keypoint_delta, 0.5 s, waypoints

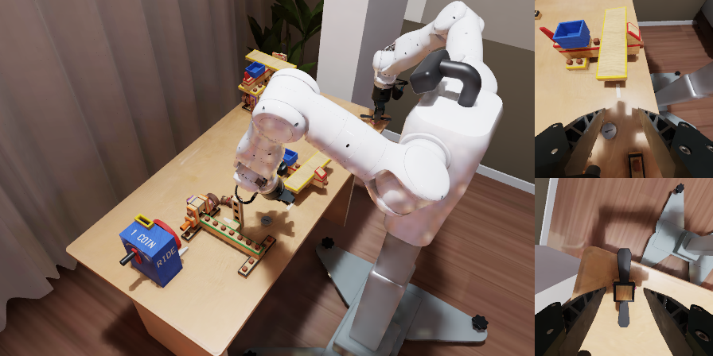R 449 1002 1350, 0 100 0, -22 0 -97, 58. L 41 935 836, 31 87 39, 78 0 -63, 49. Camera 1036, 0 71 70, 100 0 0

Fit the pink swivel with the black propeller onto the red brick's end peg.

R500501501486499444513499558 L500500500504500498497500503
